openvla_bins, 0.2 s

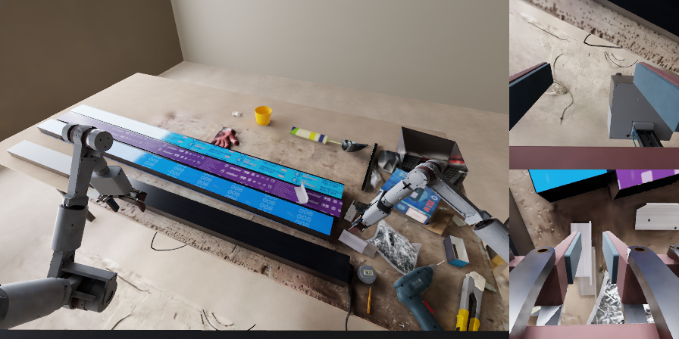R 367 212 811, -16 60 78, 62 -56 56, 23. L -409 133 728, -2 68 74, 100 0 2, 78. Base. Camera 803, 0 -71 -71

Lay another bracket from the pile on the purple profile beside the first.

127 129 129 129 127 128 78 128 128 128 128 128 128 255 128 128 128
